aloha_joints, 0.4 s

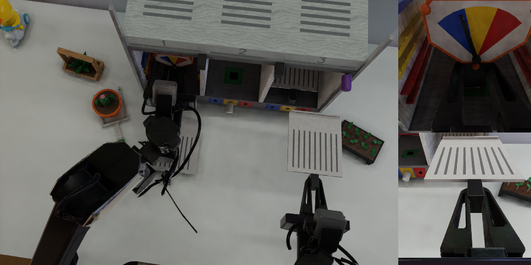R joints 58 91 -18 -52 -53 17, 269 -148 142, 98 5 -20, 5 -100 0, 14. L joints -31 133 -44 -85 34 -3, 479 150 77, 100 5 -6, 5 -100 1, 26. Camera 147 42 855, 25 4 -97, 16 -99 0
[-0.548, 2.318, -0.768, -1.489, 0.597, -0.055, 0.27, 1.017, 1.583, -0.320, -0.903, -0.926, 0.297, 0.14]

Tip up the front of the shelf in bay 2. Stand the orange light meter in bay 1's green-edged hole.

[-0.548, 2.320, -0.767, -1.470, 0.596, -0.054, 0.01, 1.017, 1.583, -0.320, -0.903, -0.926, 0.297, 0.00]
